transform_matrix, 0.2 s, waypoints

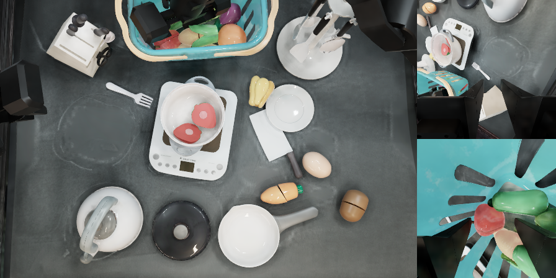R 189 63 54, -9 38 -92, 48 -79 -37, 64. L 11 270 183, 2 -42 -91, -17 89 -42, 25. Camera -110 9 706, 12 -1 -99, -6 -100 0
right matrix: 0.873 0.479 -0.092 0.189 0.475 -0.794 0.379 0.063 0.108 -0.375 -0.921 0.054; gripper: 0.064
left matrix: -0.985 -0.168 0.025 0.011 -0.163 0.894 -0.418 0.270 0.048 -0.416 -0.908 0.183; gripper: 0.025

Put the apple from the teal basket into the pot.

right matrix: 0.872 0.478 -0.107 0.185 0.480 -0.790 0.382 0.064 0.098 -0.384 -0.918 0.052
left matrix: -0.986 -0.168 0.024 0.011 -0.162 0.894 -0.417 0.270 0.048 -0.415 -0.909 0.183
